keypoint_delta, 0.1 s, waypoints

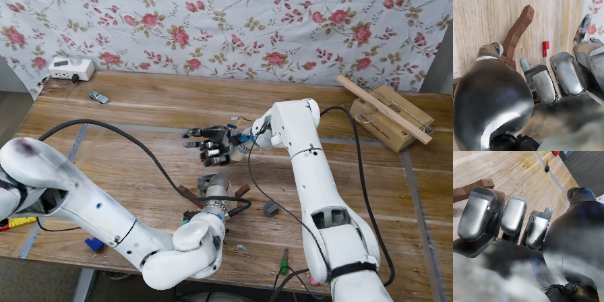R -108 734 584, -97 0 24, -2 -100 -9, 33, tips 30 -137 246, 30 -180 245, 29 -143 144, 51 -138 138, 63 -148 117. L -59 819 443, -58 70 41, 52 -6 85, 37, tips -45 146 230, -43 193 230, -14 157 133, 6 159 130, 23 168 117. Camera 891, 0 80 60, 100 0 0

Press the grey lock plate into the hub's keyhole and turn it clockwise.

R500499501501506499500498498t500500500i500500500 L502496501504500504499501497t500500500i500499500
